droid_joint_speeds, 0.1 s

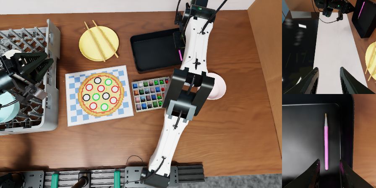R joints -16 146 137 -67 1 -24, 527 -415 69, 24 -8 -97, 11 -99 11, 27. L joints -9 86 40 43 50 91, 375 62 255, 53 -85 -3, -2 2 -100, 30. Camera 135 -204 699, 27 -3 -96, -4 -100 2

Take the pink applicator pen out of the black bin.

[0.00, 0.00, 0.00, 0.00, 0.00, 0.00, 0.70, 0.00, 0.15, 0.18, -0.04, 0.13, 0.19, 0.67]
